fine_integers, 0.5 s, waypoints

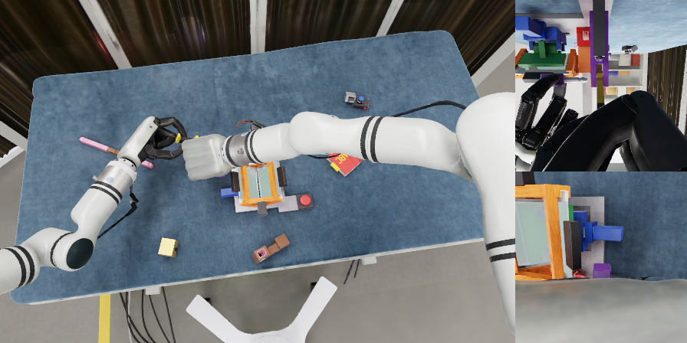R 423 52 90, 0 -27 -96, 1 96 -27, 14, tips -16 99 104, -34 114 132, -30 86 77, -42 86 60, -61 81 54. L 480 115 122, 0 -98 -17, 100 0 1, 7, tips 7 96 104, 32 107 136, 31 83 84, 45 84 67, 61 81 58. Camera 147 10 760, 35 -5 -93, -14 -99 0
42309,5157,9014,150,31110,-4247,1441,-1586,9875,10392,-3444,11356,13220,-3013,8633,7742,-4211,8560,5999,-6101,8058,5387,48005,11488,12159,13383,13310,-11138,683,727,9568,10411,3169,10669,13627,3078,8319,8373,4454,8391,6748,6088,8077,5770

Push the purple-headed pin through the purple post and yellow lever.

43477,5124,9106,142,31099,-4249,0,-1591,9872,10403,-3441,11331,13211,-3013,8633,7742,-4205,8564,5988,-6100,8058,5386,47996,11483,12151,13394,13326,-11132,0,739,9559,10450,3167,10657,13620,3077,8319,8373,4454,8391,6747,6088,8077,5769
